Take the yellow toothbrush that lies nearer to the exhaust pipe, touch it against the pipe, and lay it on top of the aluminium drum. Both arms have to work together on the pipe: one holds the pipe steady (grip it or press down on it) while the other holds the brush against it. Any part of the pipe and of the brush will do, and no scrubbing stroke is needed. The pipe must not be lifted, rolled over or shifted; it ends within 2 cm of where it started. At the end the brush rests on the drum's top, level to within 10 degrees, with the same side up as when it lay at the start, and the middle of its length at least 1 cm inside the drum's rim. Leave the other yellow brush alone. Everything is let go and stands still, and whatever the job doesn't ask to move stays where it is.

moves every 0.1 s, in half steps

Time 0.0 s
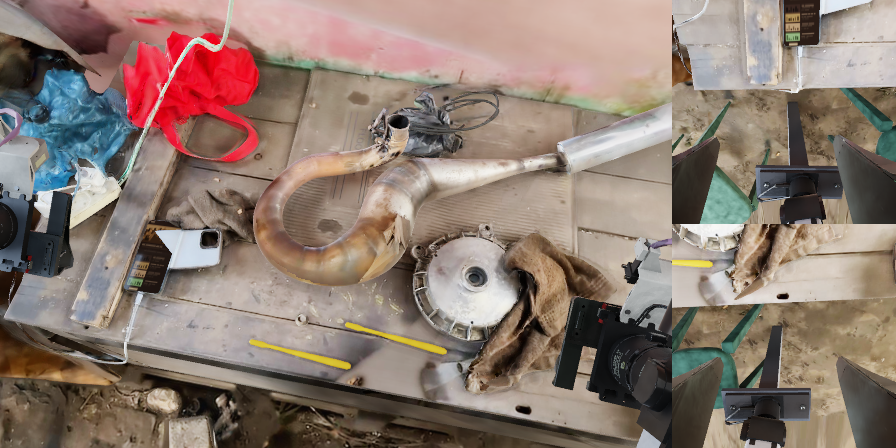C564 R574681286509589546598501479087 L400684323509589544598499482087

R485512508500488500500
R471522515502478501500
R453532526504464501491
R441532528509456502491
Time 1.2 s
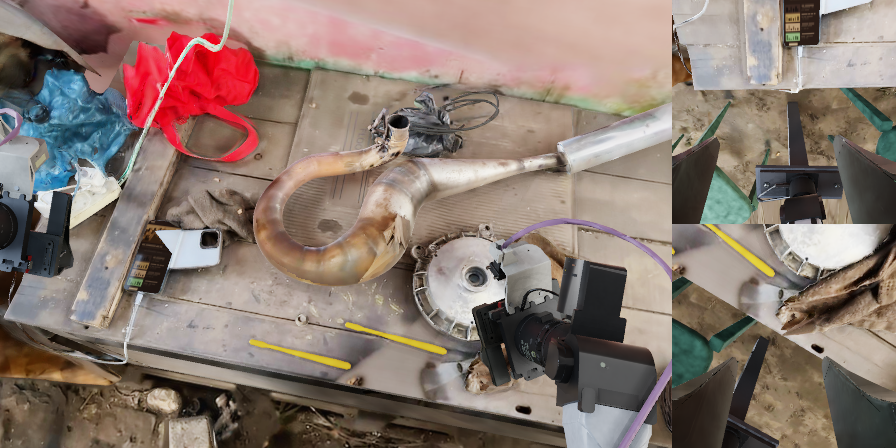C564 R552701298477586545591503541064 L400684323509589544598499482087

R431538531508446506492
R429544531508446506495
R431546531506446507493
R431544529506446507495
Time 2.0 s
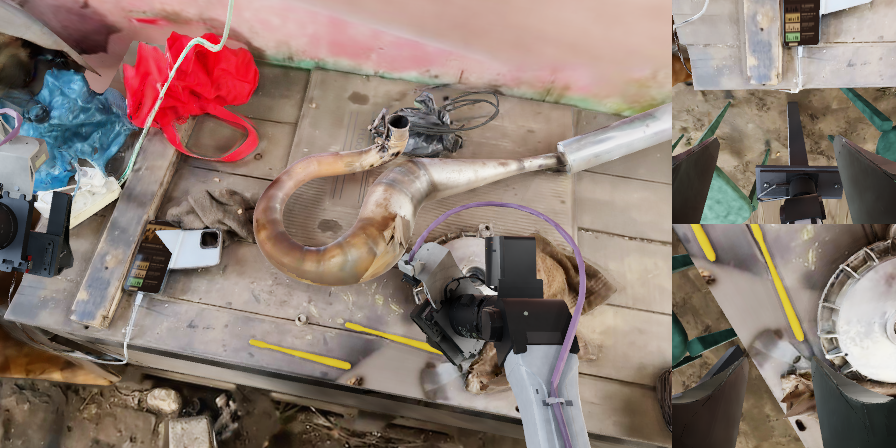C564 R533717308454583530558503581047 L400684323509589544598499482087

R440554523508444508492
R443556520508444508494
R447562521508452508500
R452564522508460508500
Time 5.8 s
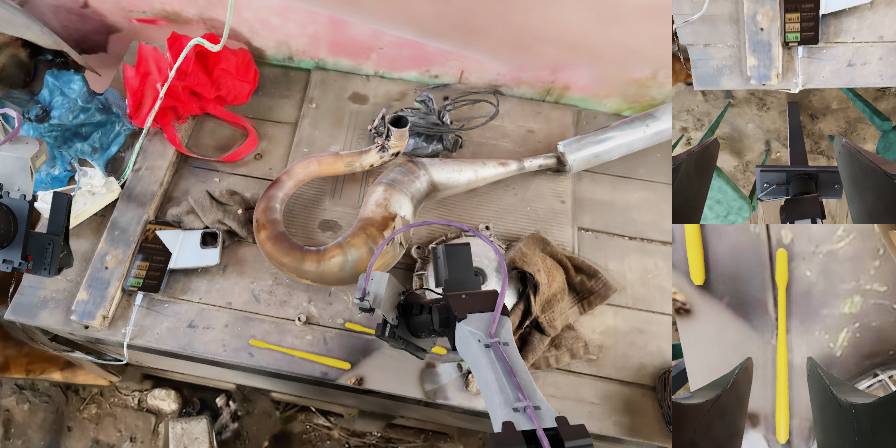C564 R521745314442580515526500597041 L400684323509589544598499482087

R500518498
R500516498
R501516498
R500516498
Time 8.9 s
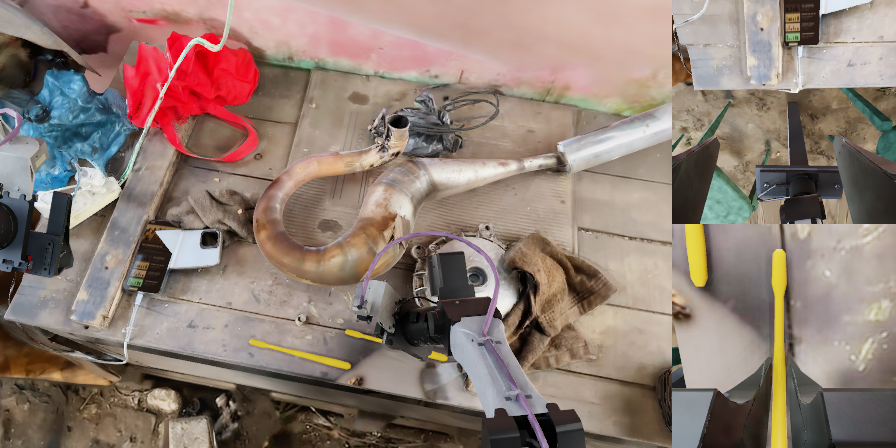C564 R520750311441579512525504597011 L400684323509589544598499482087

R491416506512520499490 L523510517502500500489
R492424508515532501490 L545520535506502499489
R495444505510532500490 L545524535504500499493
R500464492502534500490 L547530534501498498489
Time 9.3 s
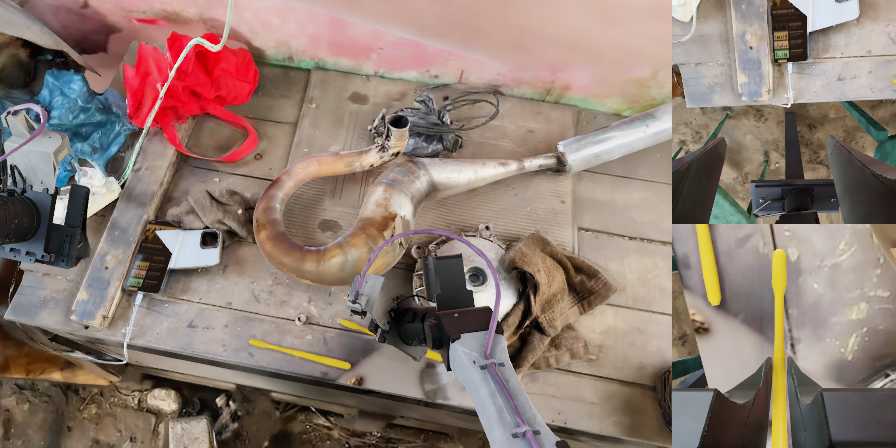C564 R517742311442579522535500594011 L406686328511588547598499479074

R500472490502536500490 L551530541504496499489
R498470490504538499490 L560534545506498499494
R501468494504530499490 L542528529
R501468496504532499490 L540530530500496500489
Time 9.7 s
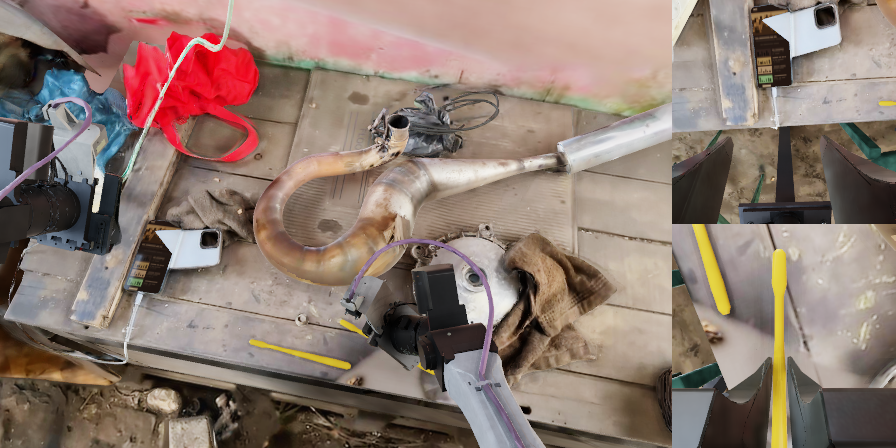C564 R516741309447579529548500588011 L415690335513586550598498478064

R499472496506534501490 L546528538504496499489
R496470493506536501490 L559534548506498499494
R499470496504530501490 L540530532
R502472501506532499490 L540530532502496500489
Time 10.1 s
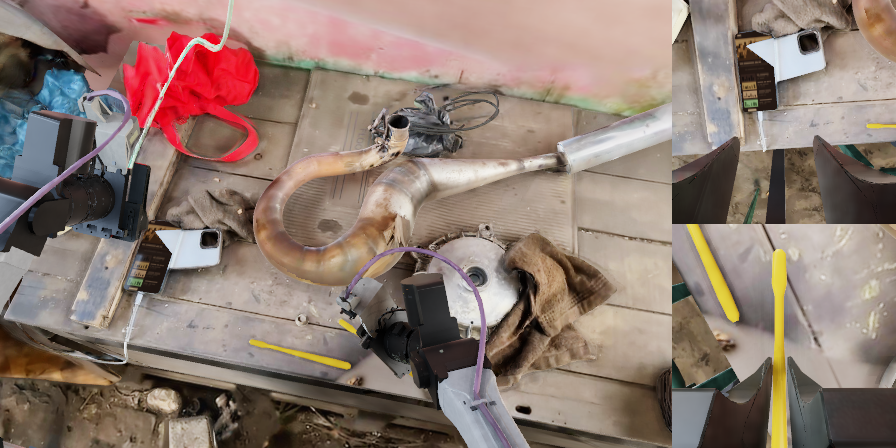C564 R514740307451580535559501581011 L423694342514584553597498477053

R503476503506534499490 L547530540504496499489
R500476502506538501490 L561536547506498499494
R505474505508532500490 L542532531
R507474504508532500490 L540530532502498501489
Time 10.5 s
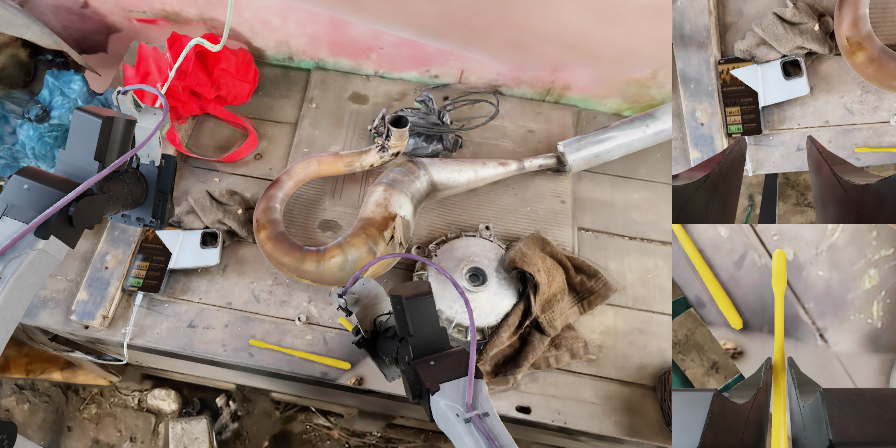C564 R512740306457581541569500572011 L432698348516582555597497477043

R508474506508534500490 L546526538506498501489
R504474507508538500490 L559532550508498500494
R506474509508530500490 L543526535
R508476508508532500490 L542520537506498501489
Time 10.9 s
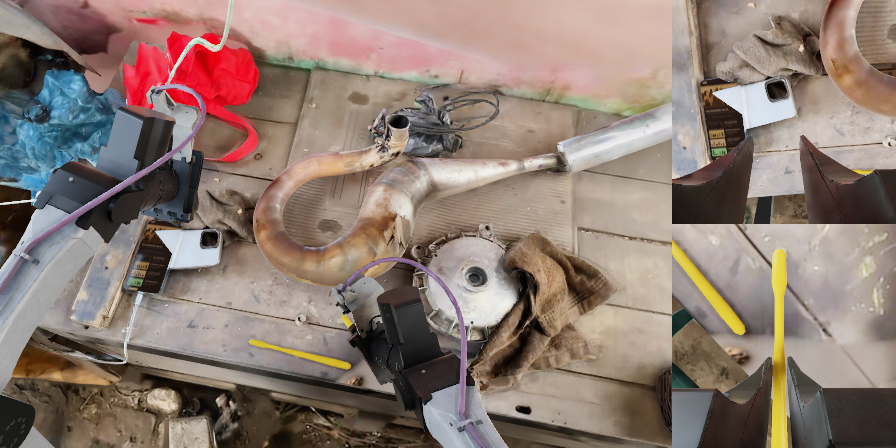C564 R511740305463581545578500563011 L440705354516581557597498476032

R508476508510534500490 L550512546510498498489
R506476507510538500490 L565514557512500497494
R506474509511532502490 L549510542508498498500
R509474512511534502490 L547512542510498498489
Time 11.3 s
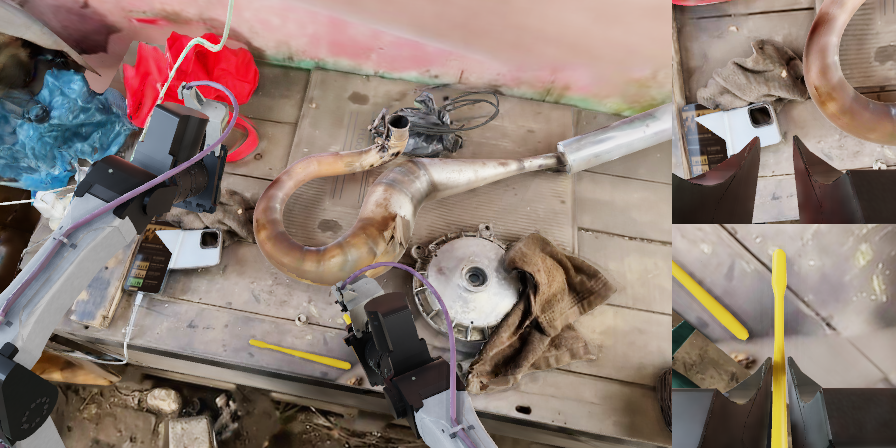C564 R510741305470582549585500552011 L449709361517579559597498475022

R509474512511536502490 L551508550514498497489
R507474511513538501490 L563512557514500497493
R507472513513532501490 L546512538508500498500
R508474515511532502490 L544524537510498498500
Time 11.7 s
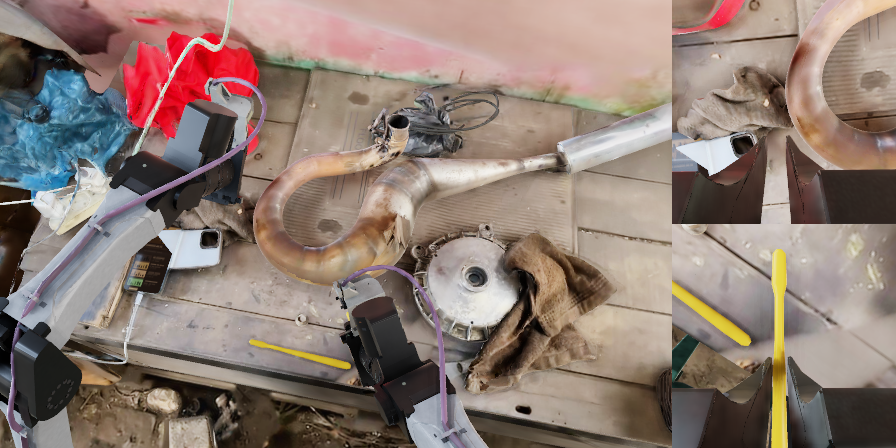C564 R509741305477582553591499541011 L457714367519576562596498474013

R506474517510532500490 L545526543514498497500
R505474519510532500490 L549538544512500497500
R505474519510528500490 L536540529
R503476530511522502490 L524542521
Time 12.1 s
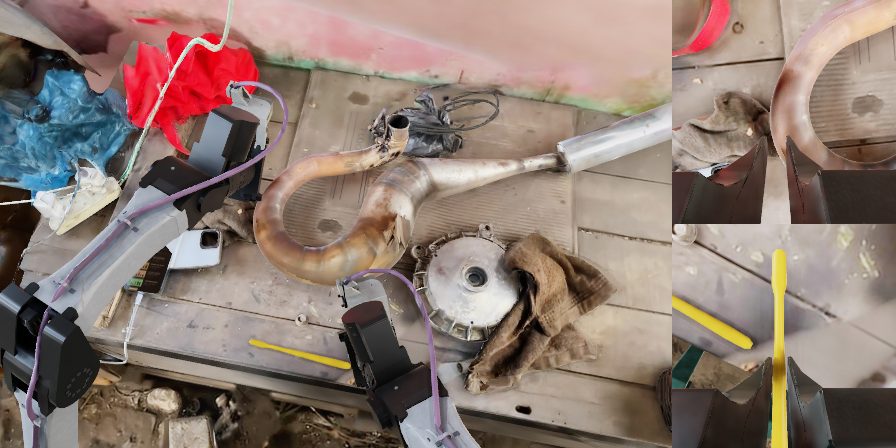C564 R509740304484581556595498531011 L464720373520574565596497473013

R501478539511516502490 L517530519506498501500
R499478539510510500490 L514528515506498499500
R499476539510508500490 L507540504
R499472539511508502490 L504546501
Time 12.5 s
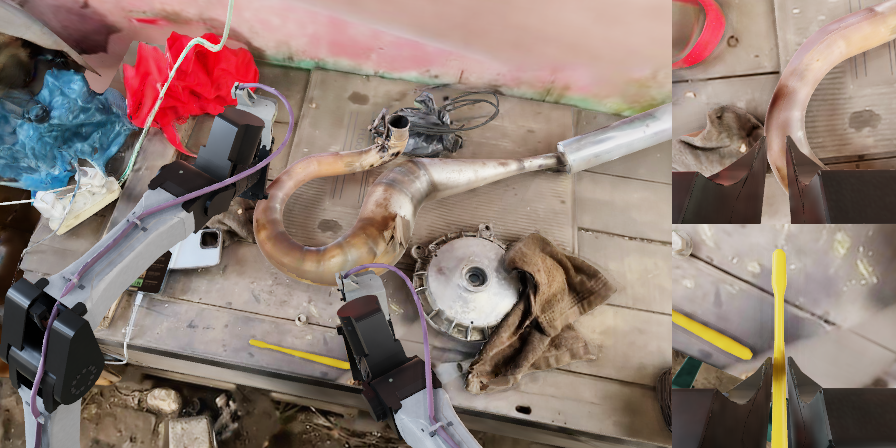C564 R508741307485582556596498528011 L466723375522571568596496473013

R501474537511508502490 L504544501
R502476533511508502490 L504540501
R503476532510506500490 L504536501
R502474534511506502490 L504534501
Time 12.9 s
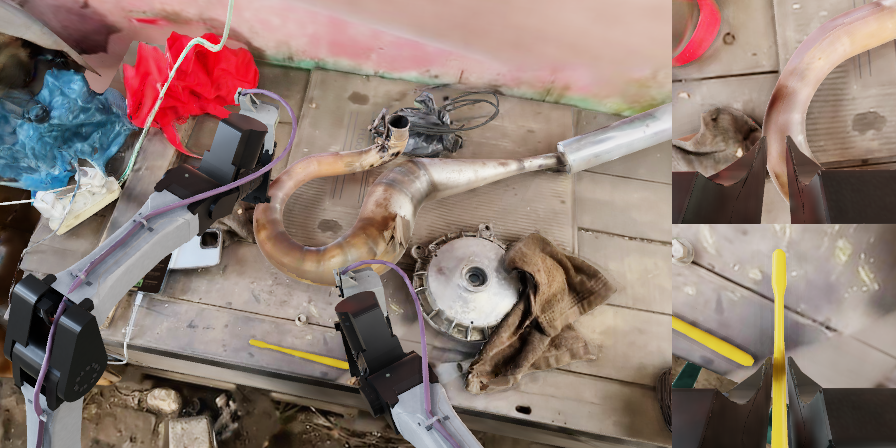C564 R507742308486582556596498528011 L466726376521571567596496473013

R502472534511506502490 L504536501
R501474531511506502490 L504530499
R503474528511506502490 L503526497
R504474526510506500490 L501520498
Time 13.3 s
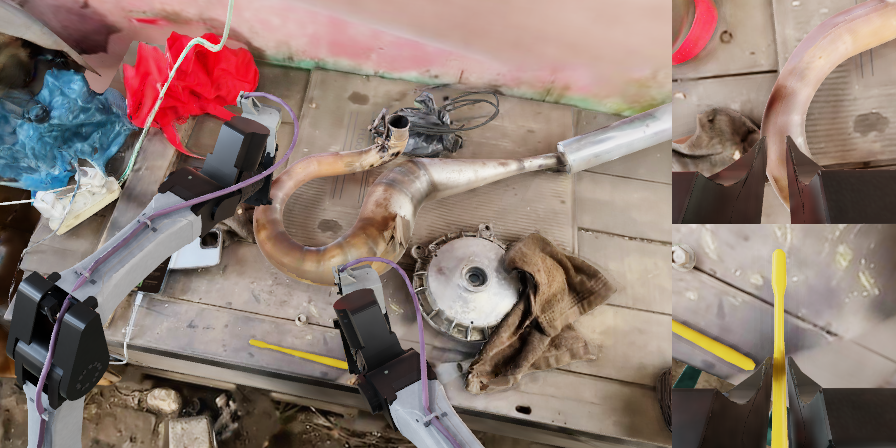C564 R507742309485582556596498528011 L466728376521571567596497473013

R504474526510506500490 L502518500
R504474526511506502490 L502518500
R506474525510506500490 L502516500
R506474525510506500490 L502516500
R506474525510506500490 L502516500
R506474525510506500490 L502516500
R506474525510506500490 L502516500
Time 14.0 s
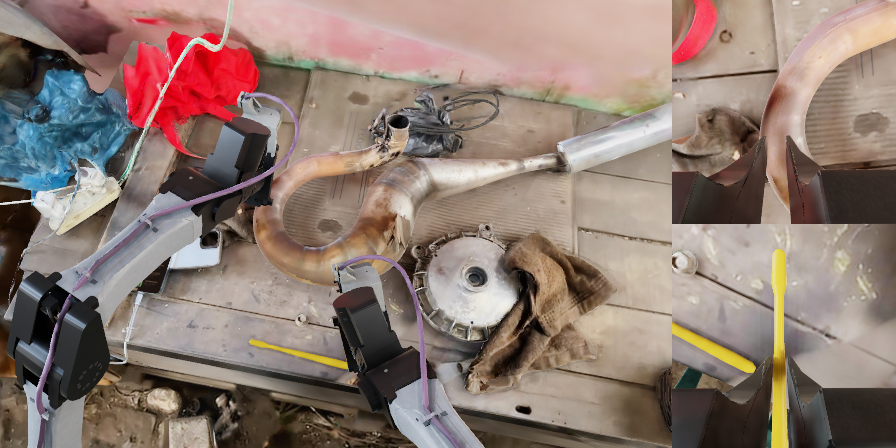C564 R506740310486581557596498528011 L467729376521571567596497473013

R505480519508506500490 L502516500
R505488511506504501490 L500512500
R504492507 L498506500
R503494505
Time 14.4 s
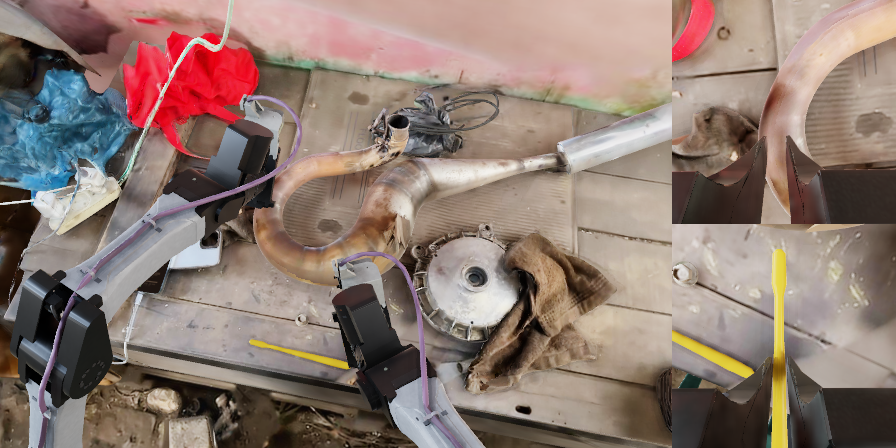C564 R507739311487580559596497527011 L467730376520572567596497473013

R503494505
R503494503
R503494503
R503494503
R503494503
R503494503
R503494503
R502496501
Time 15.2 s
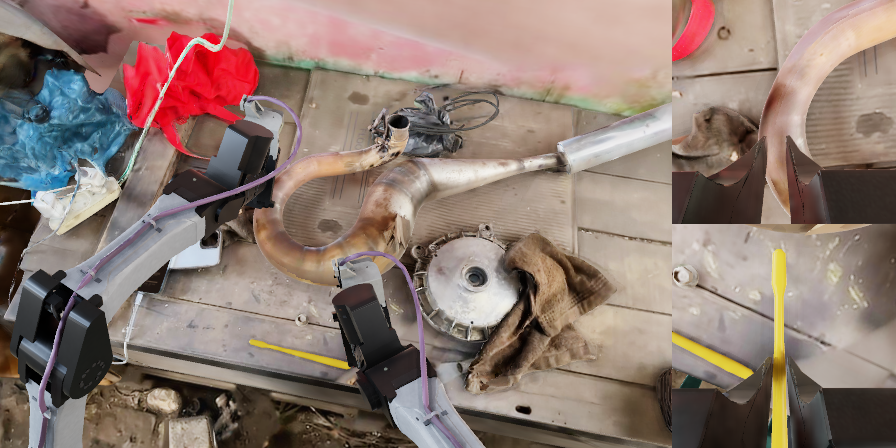C564 R506739312487579559596497526011 L467731376520572567596497474013

R502496501
R502496501
R502496501
R502496501 L502506500
R502496501 L502512500
L501514498
L503518497
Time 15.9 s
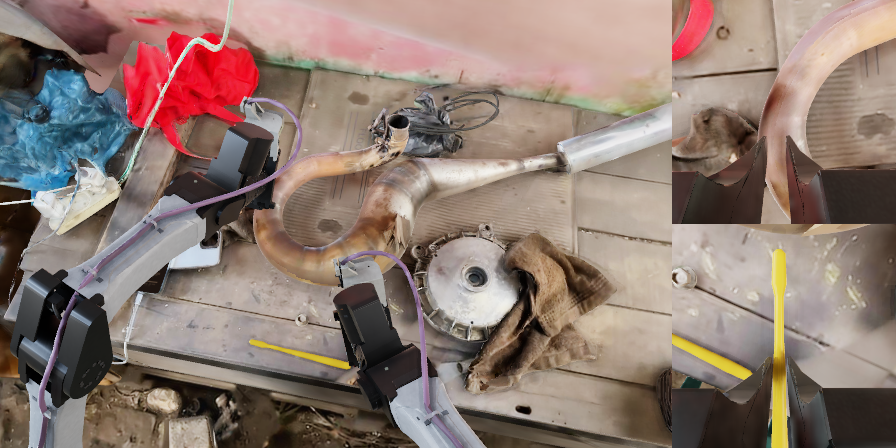C564 R507739312487579559597497526011 L467732376520571567596497474013

L503518497
L505518497
L505518497
L505518497
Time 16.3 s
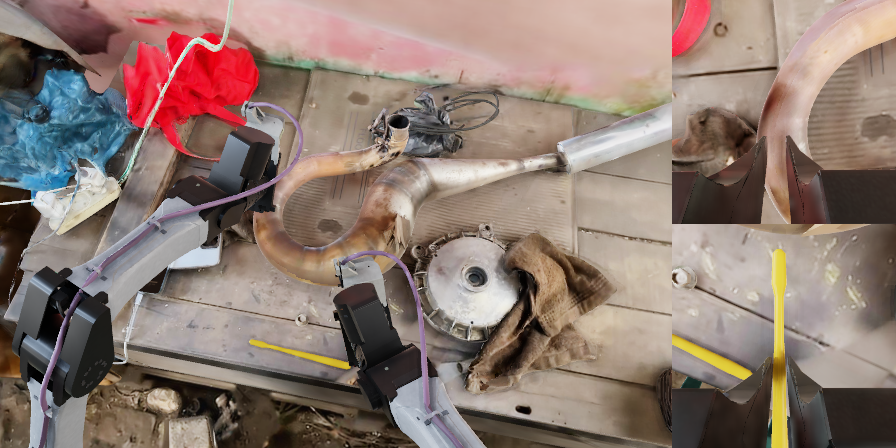C564 R507739312487579559597497526011 L467735376520571567597497474013

L505516497
L505518497
L505518497
L505518495
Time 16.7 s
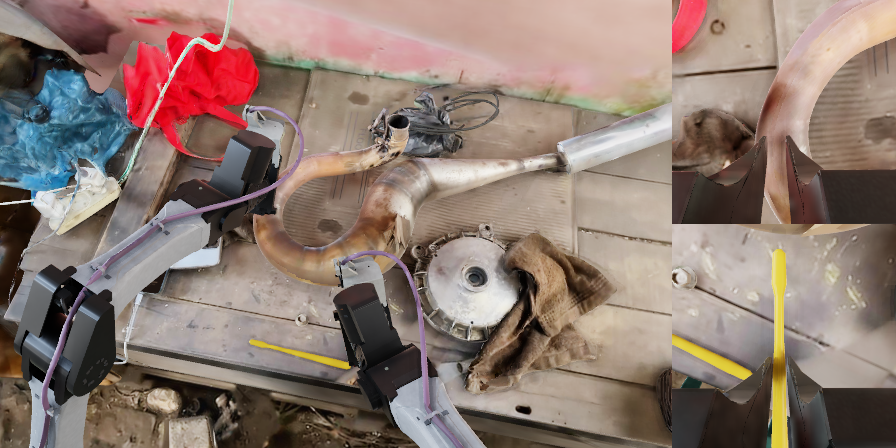C564 R507739312487579559597497526011 L467737376520571567597497474013

L505518495
L505518497
L505518497
L503524495
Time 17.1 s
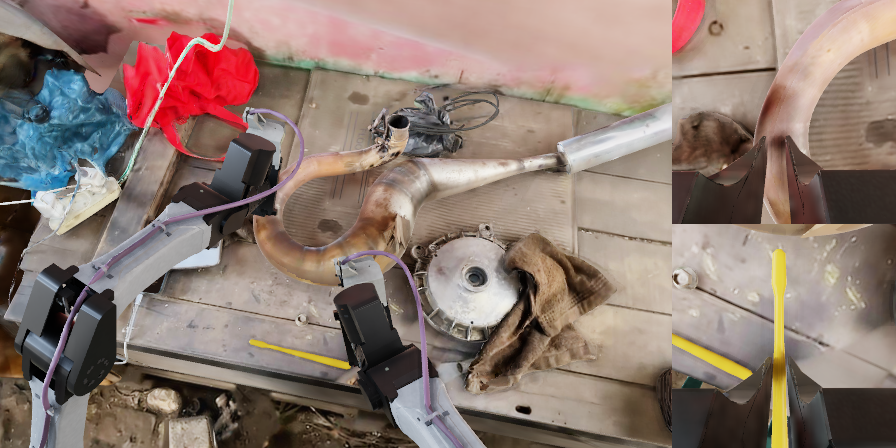C564 R507738312487579560597497526011 L467738377520570568597497474013

L503530493
L500500500500500500500
L500500500
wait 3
L500504498
hold
L500504498
L499508496
L499510494
L499512494
L496512493
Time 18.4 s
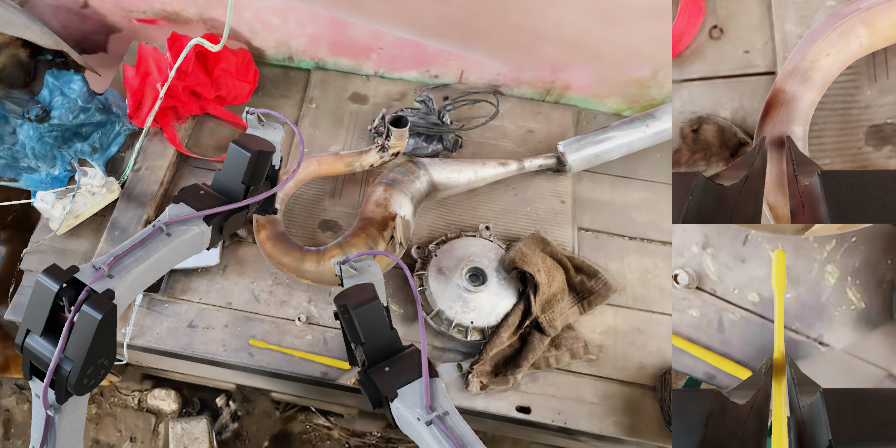C564 R507738312487579560597497526011 L467738377521569569597497474013

L496514493
L496514493
L496514491
L496514491
L496516491
L496516491
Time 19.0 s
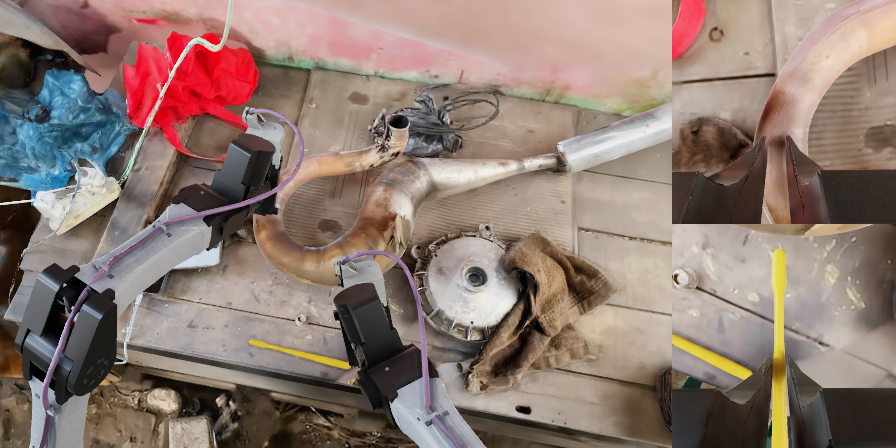C564 R507738312487579560597497526011 L467738377521569570597497474013

R499500504 L496516491
R496500511 L495516489
R497500515 L495516489
R494500520 L495516489
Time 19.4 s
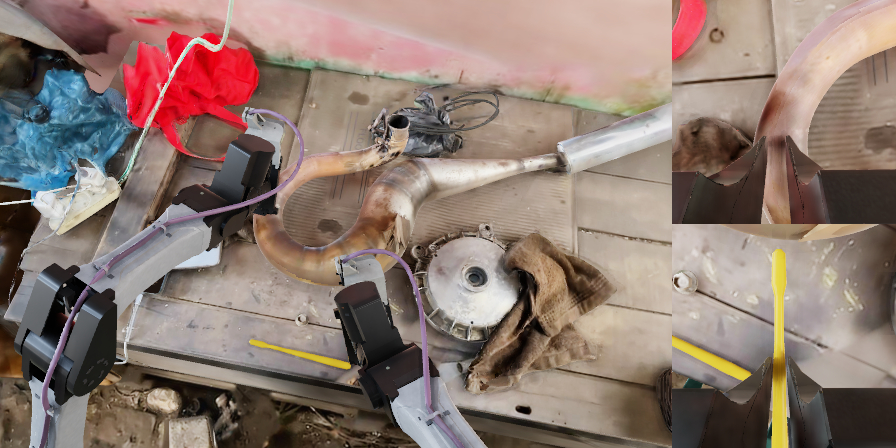C564 R507737313487578561597497525011 L468738378521568570597497474013

R493504522 L495516489
R492510520 L495516489
R492518518495498497490 L495514489
R494524518493498497490 L495514489
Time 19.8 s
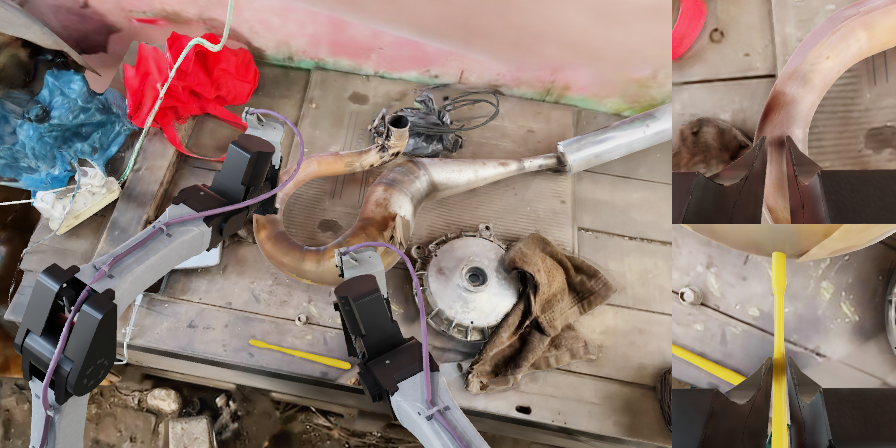C564 R506736315486578562597497525011 L468738378521568570597497474013

R492520520493498497490 L495514489
R491518525 L495514489
R490514529 L497514488
R500500500500500500490 L497514488
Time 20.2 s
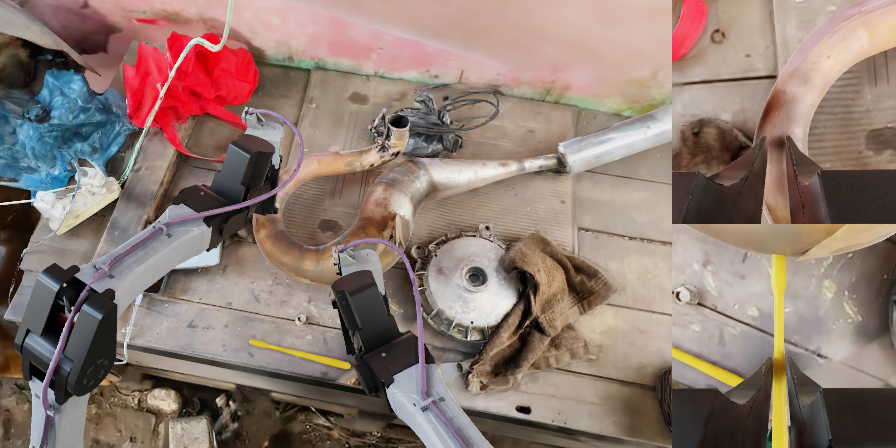C564 R506738316487580559597497525011 L467738378521568570597497475013

R500500500 L497512488
L497512488
L497512488
L497512488
L497512488
L498512490
L498512490
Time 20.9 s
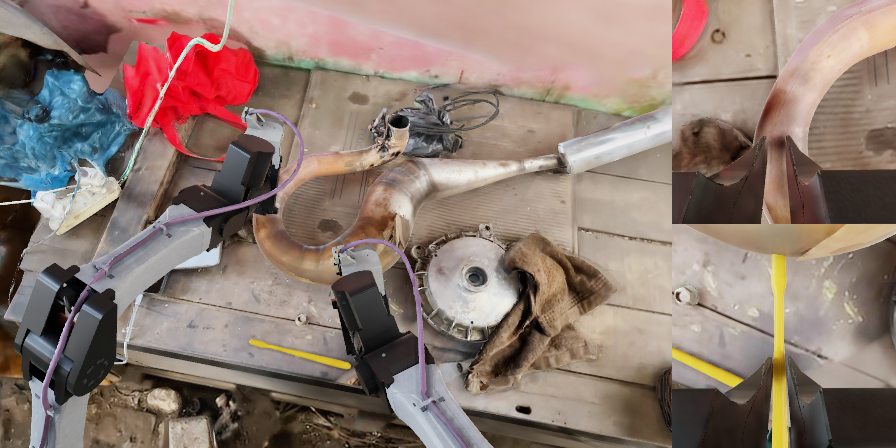C564 R506738316487579559597497525011 L467738378521568570597497475013

L498510490
L498510490
L500510490
L500510490
L500510490
L500510490
L498510490
L498510490
L500510490
L500510490
L500510490
L500510490
L500510490
L500510490
L500510490
L500508492
R508480480 L500508492
R515460457 L500508492
R513464460 L498508492
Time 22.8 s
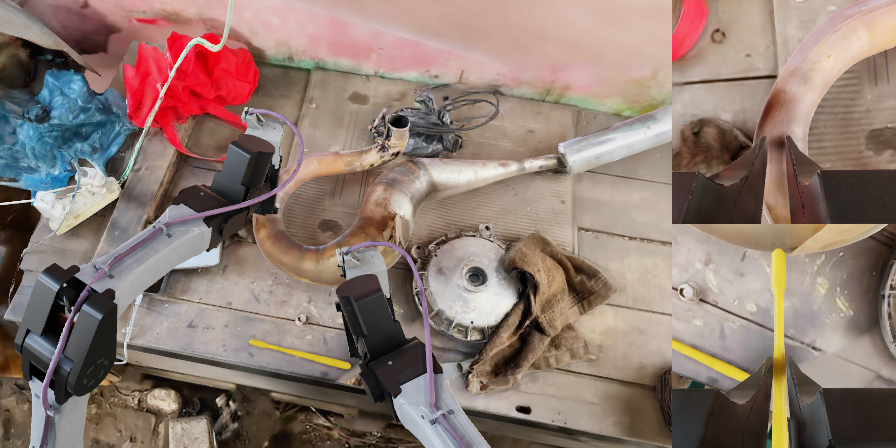C564 R508732314487577563597497524011 L467738378521568570597497475013

R533476465496504499490 L502494500
R556498468489508498490 L508478506
R569504469487510497490 L511468512
R573500481489510498490 L516450523505502497500
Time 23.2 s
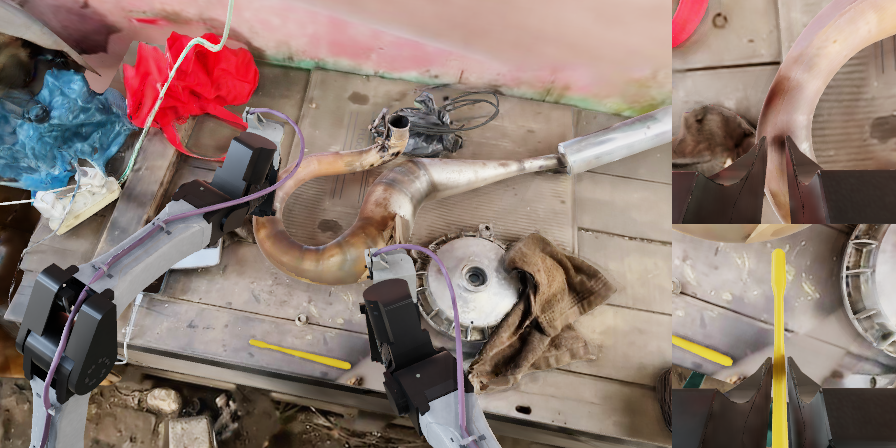C564 R517726312492576564599497516011 L466738376518573566597499475013

R573500487492508500490 L519428528509502494500
R573506489490506500490 L521412530510502491500
R569512498488506501490 L521394528514502490500
R564514510488504501490 L518388524516502490500
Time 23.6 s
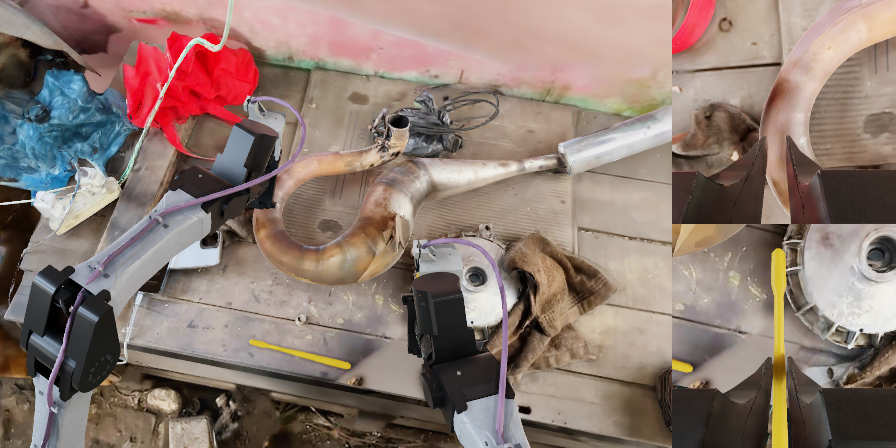C564 R532724313499575566600496505011 L466732376517575564597500475013

R558512517488504501490 L512390518516502490500
R551508535488502503490 L508388506516502488500
R545508553490502502490 L501382494518502488500
R542516556489502505490 L497372486520502487500
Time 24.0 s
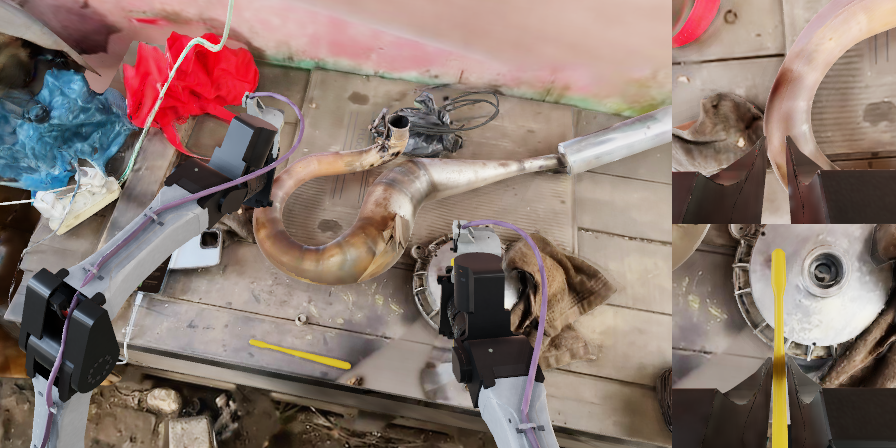C564 R544722320505575565600496497011 L465729374515577562597501475013

R538524557489504505490 L491360478521502485500
R537526559489504505490 L486372468520502487500
R532528556489504505490 L486392466518502488500
R518528541489500505490 L493414477516502490500
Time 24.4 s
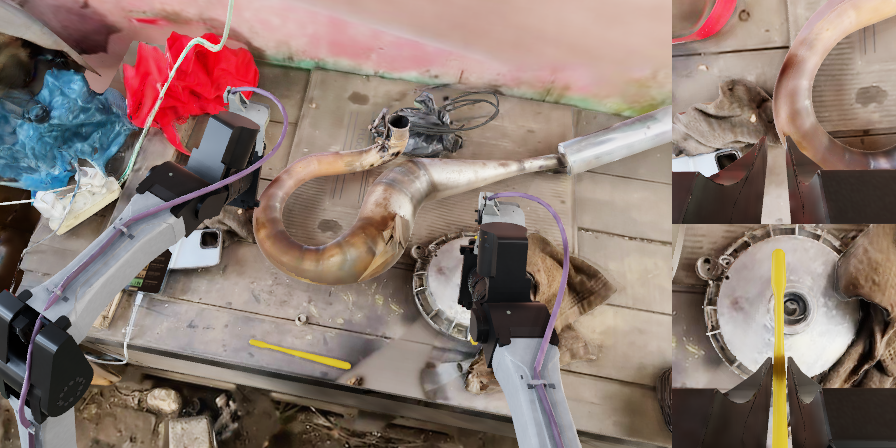C564 R552722330510576565599496490011 L461718368517574565597500475013

R506540527491498504490 L495422479514502490500
R498550519491496504490 L495424481514502490500
R498556517491494504490 L495422481514502490500
R499560513489494505490 L499418486516502488500
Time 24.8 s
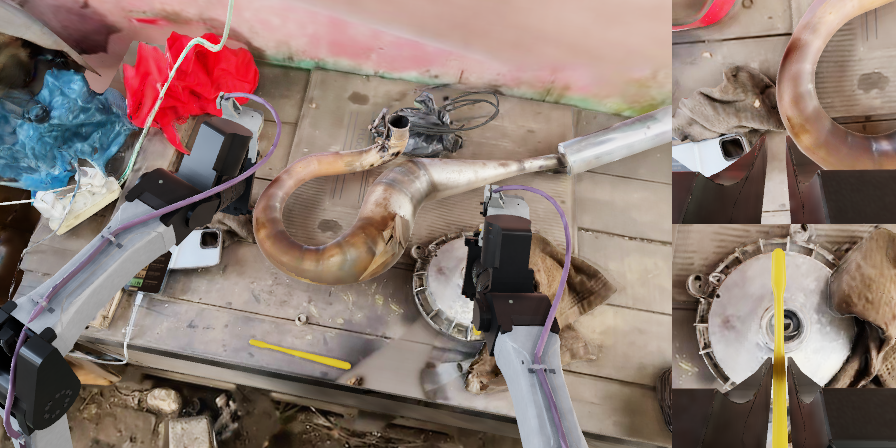C564 R554724333511575565599496488011 L459717364517575564597500475013

R497558507487494505490 L500420490516502488500
R495560503485494506490 L502424489514502489500
R492560502487494505490 L502428489514502490500
R493558504487494505490 L502430491514500490500
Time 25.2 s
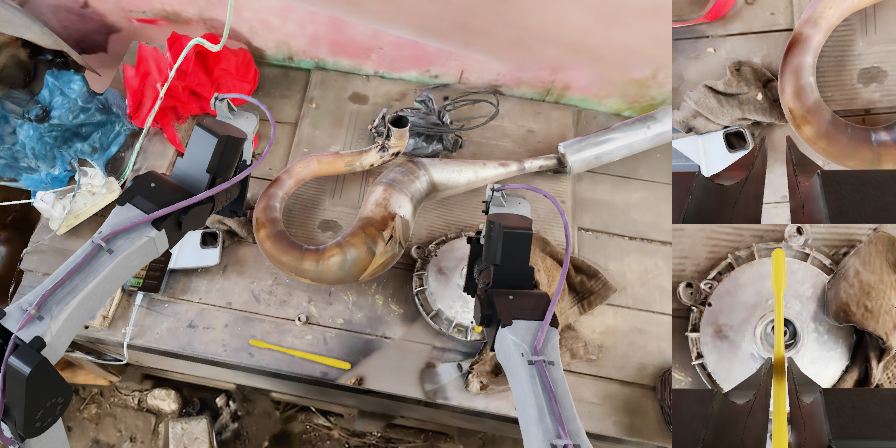C564 R555727335512575565599496487011 L458715362517575564597500475013

R494558499487494505490 L502430491516500488500
R493560497485494506490 L501430494516500488500
R490554494485494506490 L502430500516500488500
R488552493485494506490 L507430504516500488500
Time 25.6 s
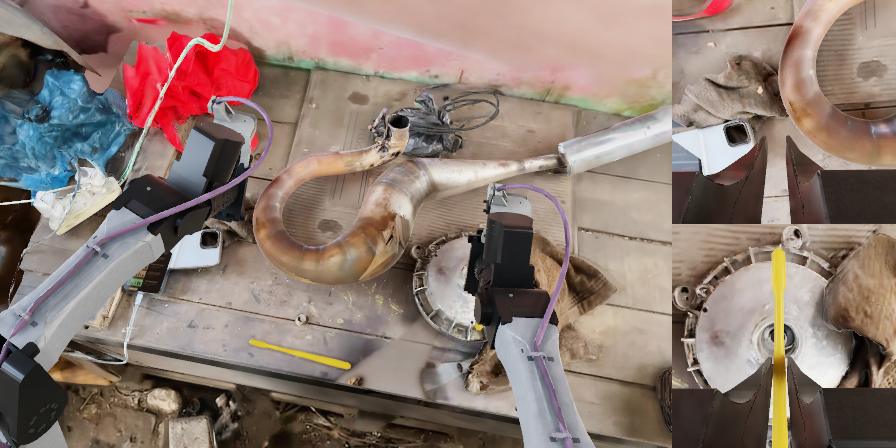C564 R556728336512575565599496487011 L458714361517575564597500475013

R488548493487492505490 L507434504516500490500
R488548493487492505490 L507434504516502490500
R488550491487492505490 L507434504516502490500
R488550491485492506490 L505434505516500490500
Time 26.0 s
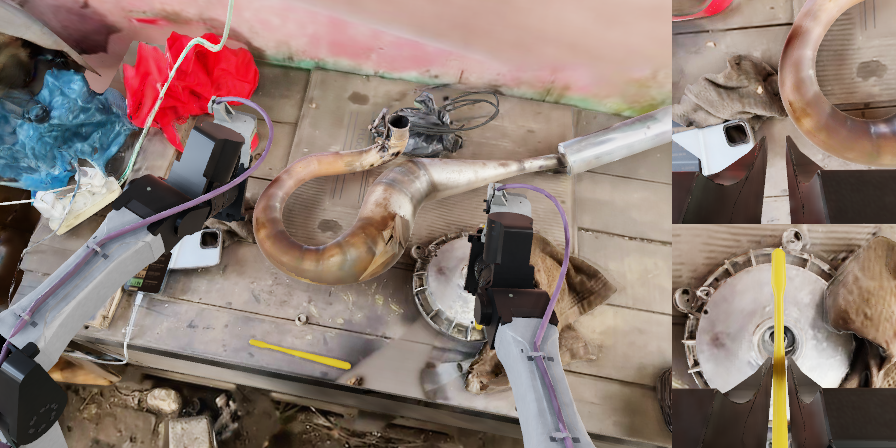C564 R556728336512574566599496487011 L458714361517575564597500475013

R487550489485494506490 L505434505516500488500
R488548491485494506490 L505434505516500488500
R488548491485494506490 L505434505516500490500
R488548491485492506490 L505434505516500490500
R488548491485492506490 L505434505516500490500
R488548491485492506490 L505434505516502490500
R488548491485494506490 L505434505516500490500
R488548491485494506490 L506440507514500490500
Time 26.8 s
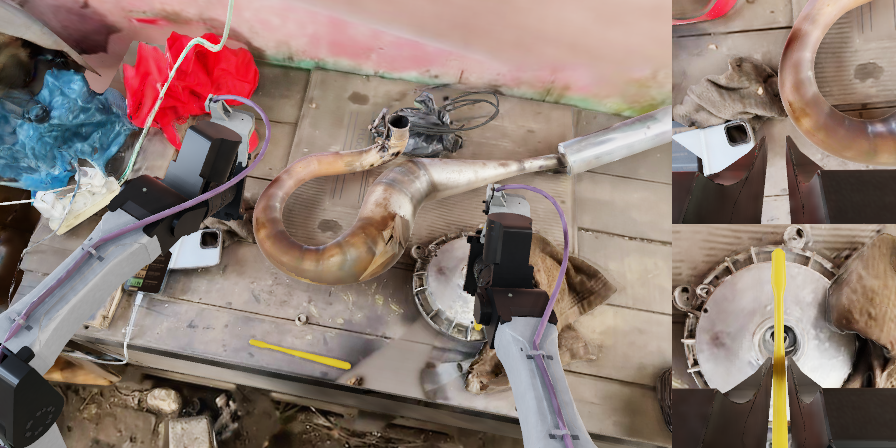C564 R556730336511575565599496487011 L458712360518574565597499475013

R489540490486494503490 L508450506512500491500
R489530490488494503490 L508452506512500491500
R492530492490494502490 L508452506512500491500
R490530492491496504490 L508452506512500491500
R490530492491496504490 L508452506512500491500
R490530492491496504490 L508452506513502493500
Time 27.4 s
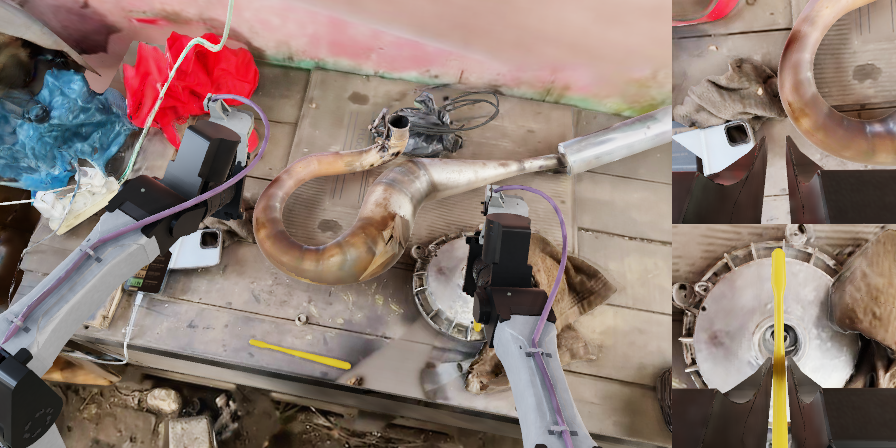C564 R555731336511576564599496488011 L458711360518573566597498475013

R490530492490496502490 L506456507511502493500
R492530492490496502490 L504468507507500494500
R492530492490494502490 L506476507505500497500
R490530492491494504490 L506476509505500497500
R490530492491496504490 L506476509505500497500
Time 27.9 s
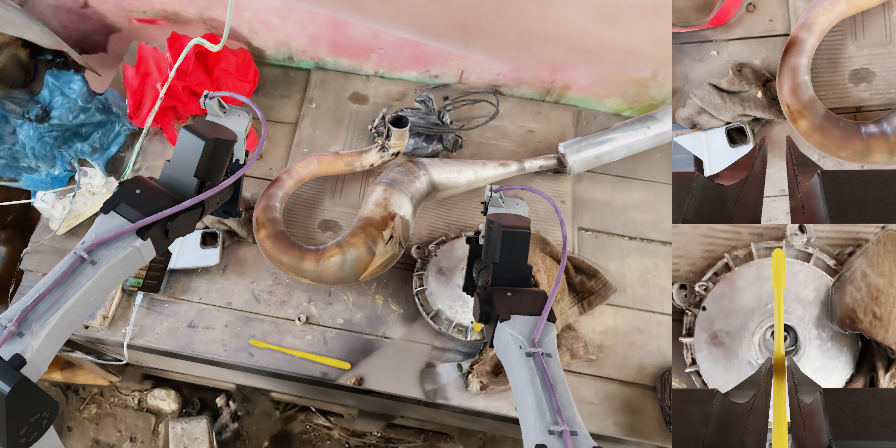C564 R555731336511576564599496488011 L458709360519571567597498474013

R492530492491496504490 L504478509505500497500
R492528492490496502490 L504480507505500497500
R492530492490496502490 L504480507505500497500
R491534488490496502490 L504480507505500497500
R490540486491496504490 L504480507
R490544484491496504490 L504480507
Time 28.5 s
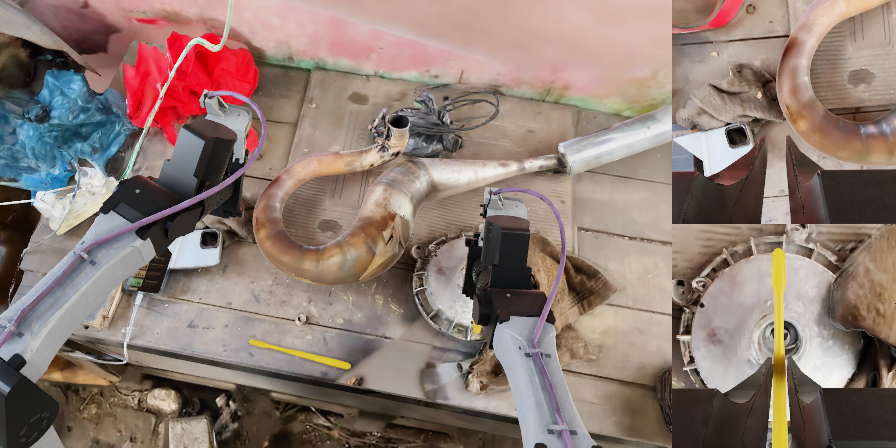C564 R555732335510576564599496488011 L458708360519571567597498474013

R491536488491496504490 L504482507
R490534486493496504490 L503484505
R490536486493496504490 L503488503
R490538484493496504490 L500490502
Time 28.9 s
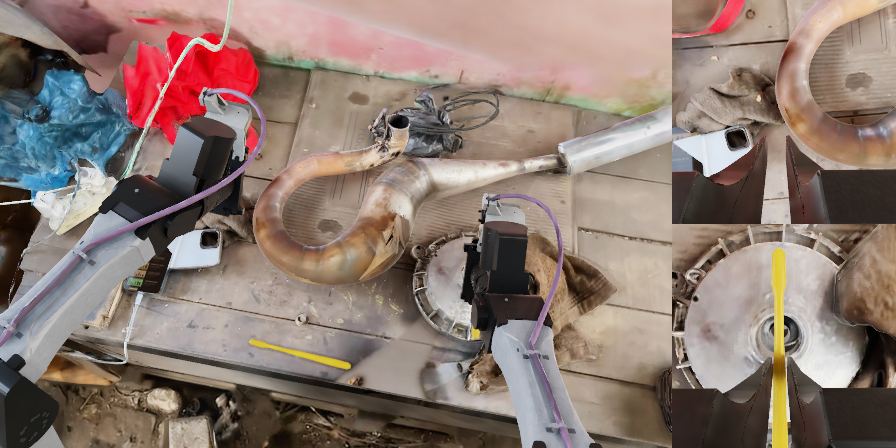C564 R555735334510577563599496488011 L458707361520570568597497474013

R491530488495496503490 L500490502
R491528490495496503490 L500492502
R492530492495496503490 L500492502
R492530492495496503490 L500492502
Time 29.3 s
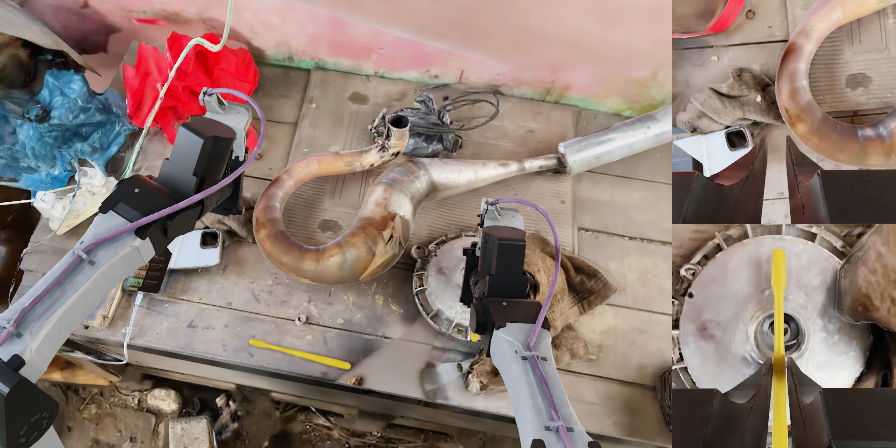C564 R555737334510577563599496488011 L458707361520570568597497474013

R492534492493496504490 L500492502
R492538492493496504490 L500492502
R492540492493496504490 L500492502
R491546490490496502490 L500492502
